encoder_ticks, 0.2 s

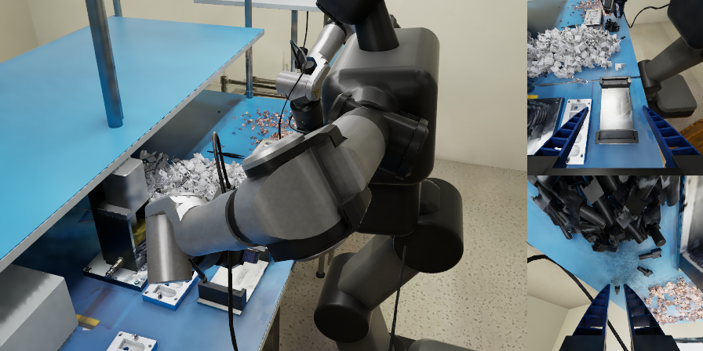R joints -60 -85 85 -134 112 -82 100, 166 -355 13, -17 -29 -94, 87 -49 0, 23. L joints -21 104 -47 -111 -29 -54 23, 238 240 111, -5 -74 -67, -100 7 0, 102. Camera -49 917 755, 26 -81 -54, -95 -30 0
1364,1083,3012,520,3328,1111,3181,23,1813,3229,1517,787,1716,1438,2309,102

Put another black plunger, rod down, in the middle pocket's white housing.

1365,1084,3013,522,3330,1112,3181,17,1813,3229,1517,787,1716,1438,2309,102
